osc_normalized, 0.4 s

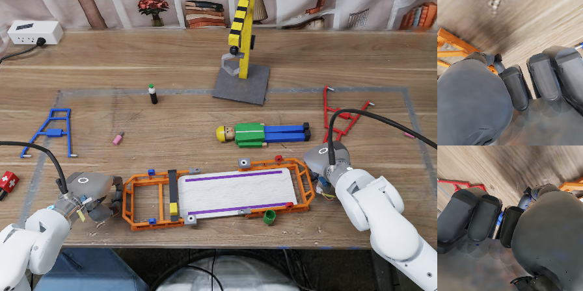R 443 -210 39, 2 -19 -98, -100 -2 -2, 4, tips -29 -162 221, -27 -172 222, -10 -145 132, 11 -149 125, 27 -153 115. L 392 266 45, 7 -21 -98, 99 14 4, 4, tips -22 158 228, -24 169 229, -4 146 139, 19 148 135, 33 153 123. Camera 38 34 879, 52 -1 -86, -2 -100 0

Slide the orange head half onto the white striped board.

[0.003, -0.002, 0.001, 0.000, 0.000, 0.000, 1.00, 0.000, 0.000, 0.000, 0.000, 0.000, 0.000, 0.000, 0.000, 0.000, 0.000, 0.000, 0.000, 0.000, 0.000, 0.000, -0.010, 0.092, 0.003, -0.001, 0.000, 0.005, 1.00, 0.000, 0.000, 0.000, 0.000, 0.000, 0.000, 0.000, 0.000, 0.000, 0.000, 0.000, 0.000, 0.000, 0.000, 0.000]
